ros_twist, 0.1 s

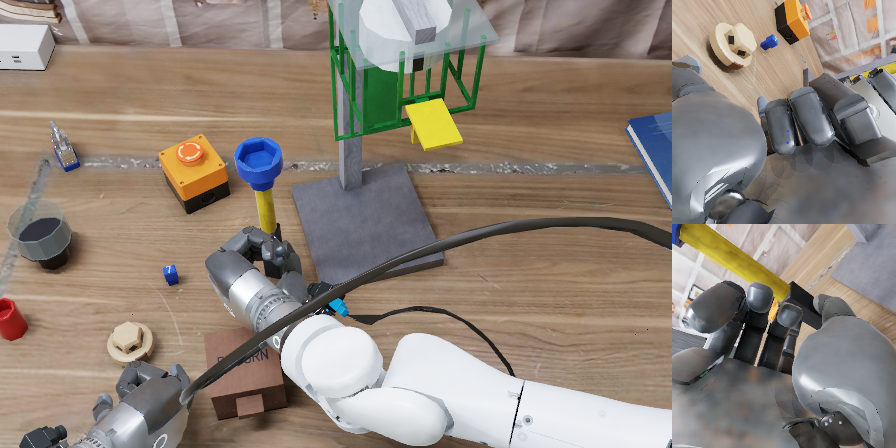R 557 126 103, 97 -16 -21, -17 -99 -4, 19, tips -45 -146 237, -46 -176 237, -11 -127 172, 11 -127 167, 23 -134 139. L 394 274 48, 84 47 -27, 49 -87 1, 71, tips -83 124 220, -83 212 220, -32 148 128, -13 150 125, 2 166 111. Camera -5 -6 892, 60 6 -80, 7 -100 -2

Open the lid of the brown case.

right_twist: {linear: {x: -0.043, y: -0.115, z: 0.016}, angular: {x: 0.00, y: -0.02, z: 0.05}}
right_gripper: {position: 0.000}
right_thumb: {thumb_x: 0.000, thumb_y: 0.000, thumb_z: 0.000}
right_index: {index_x: 0.000, index_y: 0.000, index_z: 0.000}
right_middle: {middle_x: 0.000, middle_y: 0.000, middle_z: 0.000}
right_ring: {ring_x: 0.000, ring_y: 0.000, ring_z: 0.000}
right_little: {little_x: 0.000, little_y: 0.000, little_z: 0.000}
left_twist: {linear: {x: -0.114, y: -0.057, z: -0.007}, angular: {x: 0.04, y: -0.02, z: -0.34}}
left_gripper: {position: 0.033}
left_thumb: {thumb_x: 0.057, thumb_y: 0.116, thumb_z: 0.008}
left_index: {index_x: 0.059, index_y: -0.139, index_z: 0.016}
left_middle: {middle_x: 0.000, middle_y: 0.000, middle_z: 0.000}
left_ring: {ring_x: 0.000, ring_y: 0.000, ring_z: 0.000}
left_little: {little_x: 0.000, little_y: 0.000, little_z: 0.000}
